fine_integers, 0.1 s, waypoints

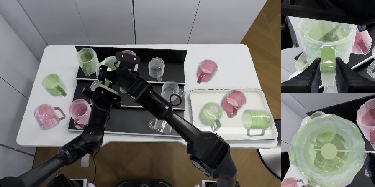R 400 115 277, 68 48 -55, 16 -83 -53, 99. L 354 145 259, 97 -2 -26, -17 -79 -59, 18. Camera -7 -7 881, 46 3 -89, 2 -100 -2
40013,11528,27657,-23513,803,-10020,9912,35413,14450,25933,-20957,7444,-16248,1788

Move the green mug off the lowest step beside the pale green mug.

38211,9878,28932,-23588,758,-10056,9980,35358,14495,25849,-21005,7398,-16310,0
